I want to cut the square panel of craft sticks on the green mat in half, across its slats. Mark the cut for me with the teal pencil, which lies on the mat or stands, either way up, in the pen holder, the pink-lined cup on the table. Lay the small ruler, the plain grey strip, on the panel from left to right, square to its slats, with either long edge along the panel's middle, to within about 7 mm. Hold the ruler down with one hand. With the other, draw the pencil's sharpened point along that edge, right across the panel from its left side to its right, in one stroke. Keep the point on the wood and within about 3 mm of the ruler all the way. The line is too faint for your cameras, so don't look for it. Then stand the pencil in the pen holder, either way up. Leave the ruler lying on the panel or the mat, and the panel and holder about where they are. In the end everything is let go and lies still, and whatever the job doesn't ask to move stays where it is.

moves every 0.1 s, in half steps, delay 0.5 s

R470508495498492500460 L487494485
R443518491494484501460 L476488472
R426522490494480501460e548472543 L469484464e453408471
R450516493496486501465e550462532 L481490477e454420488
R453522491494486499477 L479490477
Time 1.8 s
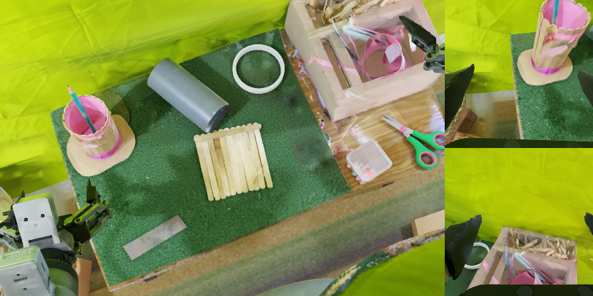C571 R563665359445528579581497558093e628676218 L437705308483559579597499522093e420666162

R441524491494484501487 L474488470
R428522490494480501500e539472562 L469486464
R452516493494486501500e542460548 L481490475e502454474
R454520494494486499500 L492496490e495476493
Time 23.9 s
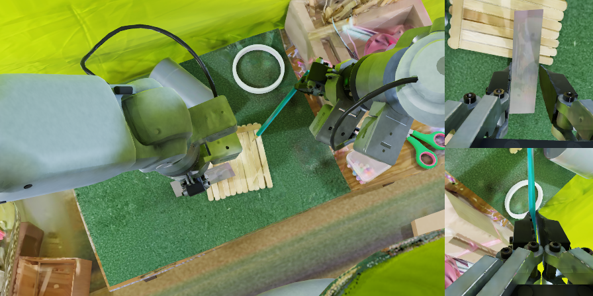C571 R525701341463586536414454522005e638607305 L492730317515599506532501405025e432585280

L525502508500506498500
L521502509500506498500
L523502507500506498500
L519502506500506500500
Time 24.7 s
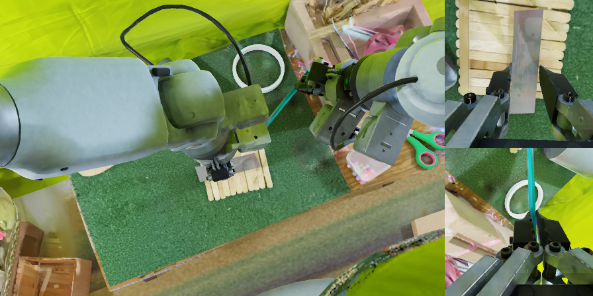C571 R525701341463586536414454522005e638607305 L500731322516599505524501403025e436590284

L506502499
L506500499
L506500499
L504500501
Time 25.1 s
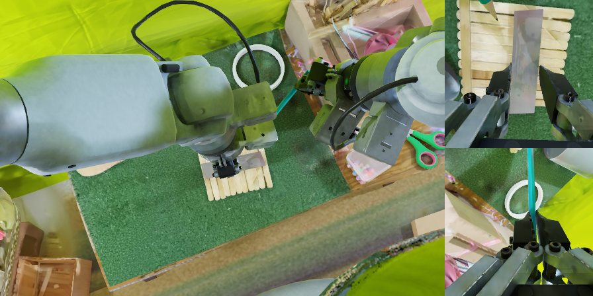C571 R525701341463586536414454522005e638607305 L502731322516599505522502403025e436591285

hold
hold
hold
hold
L498510498
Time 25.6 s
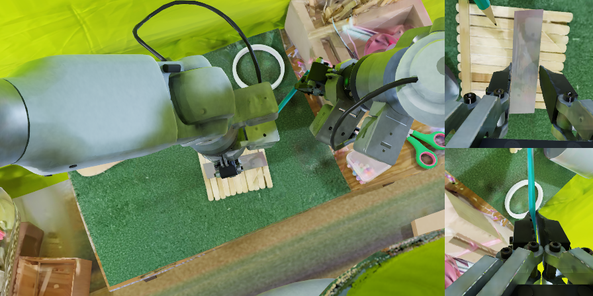C571 R525701341463586536414454522005e638607305 L503731322516599505522501402025e437591285

L498520498
L498522498
L500516500
L500510502
L500508502
L500504502500500500509e492512500
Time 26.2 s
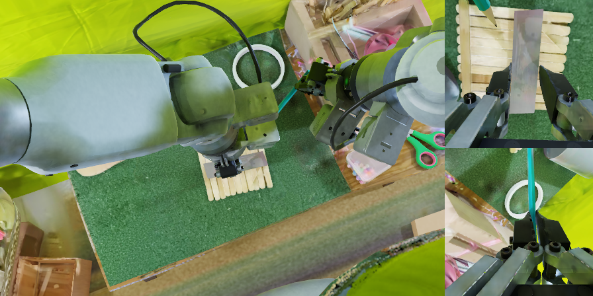C571 R525701341463586536414454522005e638607305 L503733322516599505522501402025e437592285

L500502500500502500509e492510498
L502500500498500498507
hold
hold
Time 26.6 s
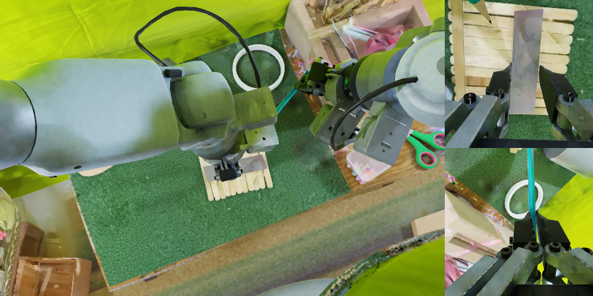C571 R525701341463586536414454522005e638607305 L503734322516599505522501402025e437594286

hold
hold
L500496498
L500490498
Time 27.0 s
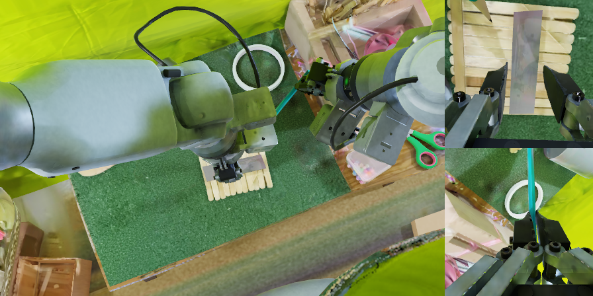C571 R525701341463586536414454522005e638607305 L502735322516599504521501402033e436595286

L502488500506490491500
L503490503512478482500
L501494494513474478467
L507494489512476476467
L506496491513476476475
L504498493513474476494
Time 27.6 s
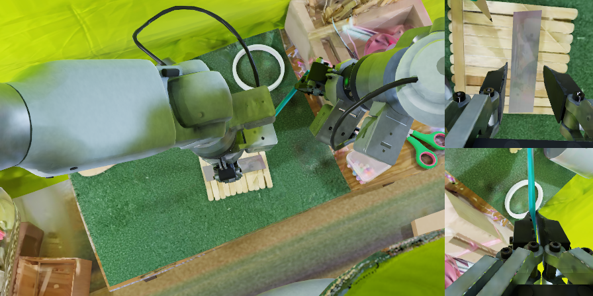C571 R525701341463586536414454522005e638607305 L503733323519598507524502403033e433596284

L507502489512474476500
L506504493511474478500
L506506493511474478500
L506504493513474476500
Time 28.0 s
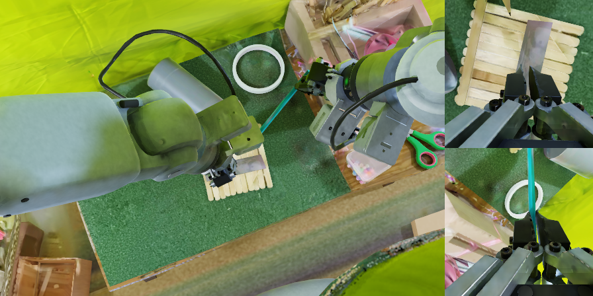C571 R525701341463586536414454522005e638607305 L502732324531592522543507410000e420601276

L504506493513474476500
L502508490511474478500
L500508492511474478500
L501506494513476478500
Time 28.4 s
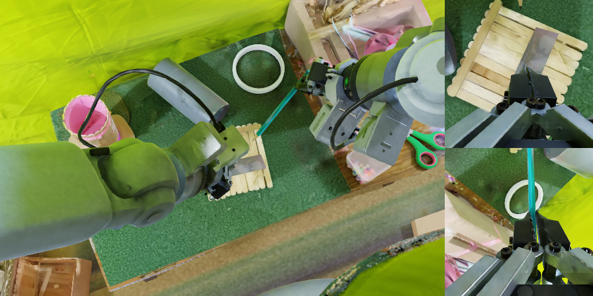C571 R525701341463586536414454522005e638607305 L503732324539585536559507419000e411608269

R471502491507496497495 L499510494507486487500e500524498
R442502483515492495495 L500514492e509500514
R441504472513488495495 L500508500
R445504473511488496495 L496506501
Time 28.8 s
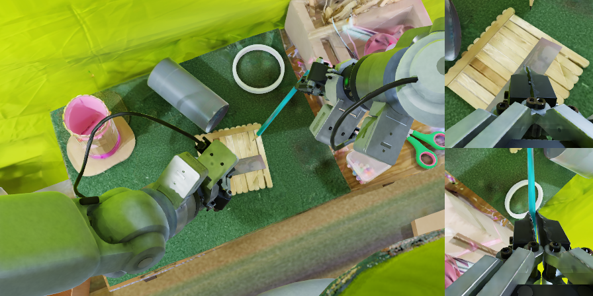C571 R525701341463586536414454522005e637606305 L503733324544573552574504433000e405619263

R444504477513490497495e433514553 L498504502
R444506475513490497495e434522549 L498504500e509490514
R466506480507494497495 L498504500e511488517
R477510485 L496504501
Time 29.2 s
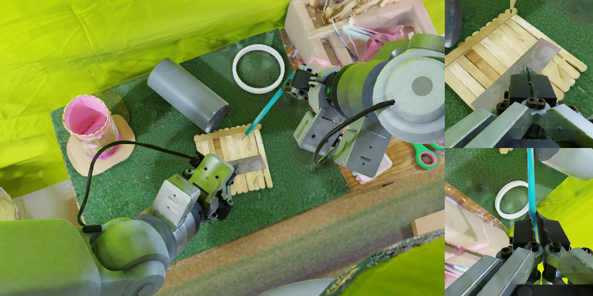C571 R518701340464584541413454517005e630605312 L503734323545567559579500439000e404624261

R478514489502498498495 L496504501
R478518489e478534516 L498504500
R484516490e490540508 L498504500
R488514491 L498504500e511488515
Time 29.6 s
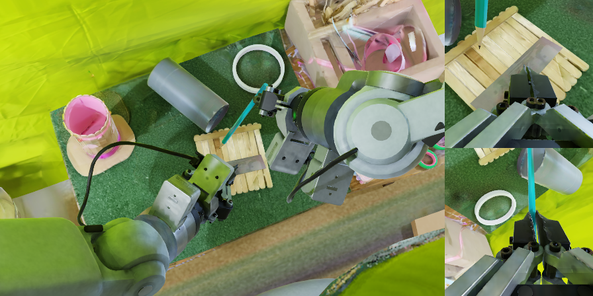C571 R509702336464581546411456508005e618607321 L503735323545567559579500439000e405623263

R487508495502498500495 L498504500e511486515
R487508495 L498504498
R489512493e493536503 L497504497
R491512494e500544500 L498504498
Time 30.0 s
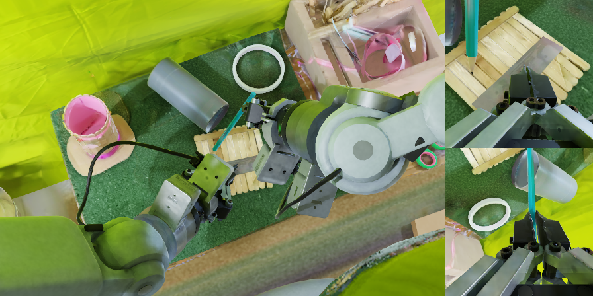C571 R505705334464581547410457506005e612610325 L503735323545567559579500439000e405622264

R495508497 L498504498
L498504498
L498502498
L498502498
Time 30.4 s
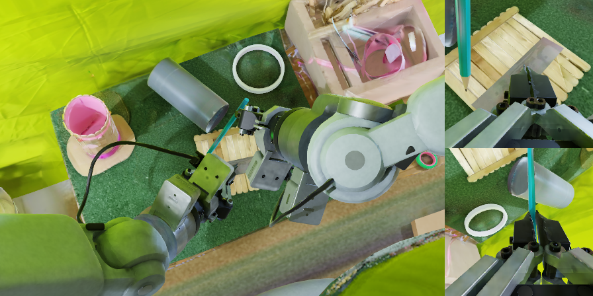C571 R503706333463580547410456504005e610614326 L503735323545567559579501439000e406621265

L498502498
L498504498
L498504498
L498502498
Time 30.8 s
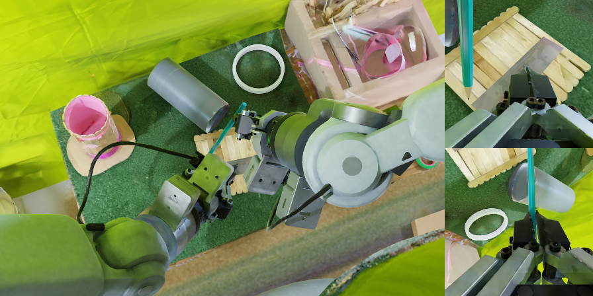C571 R502708332463580547410456505005e610619326 L503735323545567559579501439000e406621265

L498502498
L498504498
L498504498
L498502498
L498502498
R498508498 L498502498
R499516496 L498504498
R501518494 L498504498
R505516497e515538489 L498502498
R513512499e529544482 L498502498
R521512499 L498504498
R531510499 L498504498e510490512
R537510498 L498502498e510488512
R543508499e553518463 L498502498
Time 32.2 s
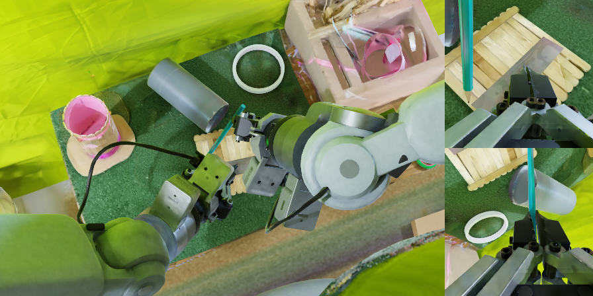C571 R501710332463580548410456503005e611621325 L503735323545567559579501439000e407621265

R543508501e554520459 L498502498
R541506501 L498504498
R538504502 L498504498
R538504504 L498502498
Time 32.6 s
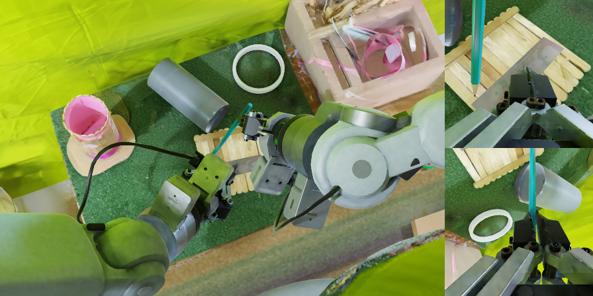C571 R506711333463579548411455504005e618625321 L503735323545567559579501439000e407621266

R538504504 L498502498
R538504504e542502460 L498502498
R538504504e540502458 L498504498
R538504504 L498504498e508490510
